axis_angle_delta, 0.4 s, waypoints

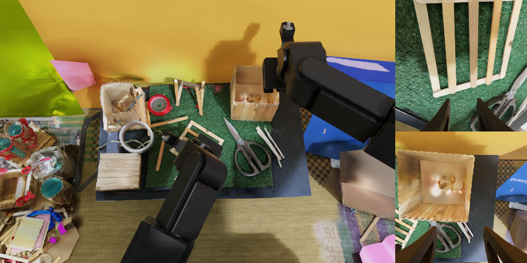R 600 -142 215, 31 -3 -95, -1 -100 3, 50. L 482 23 55, 33 -23 -91, 74 -54 40, 28. Camera 174 66 846, 44 -2 -90, -3 -100 2

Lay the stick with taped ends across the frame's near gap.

right position: 0.0 0.0 0.0; gripper: 5.0
left position: -0.1 1.0 2.8; rotation: -0.31 -0.95 -0.02 4.6; gripper: 4.0
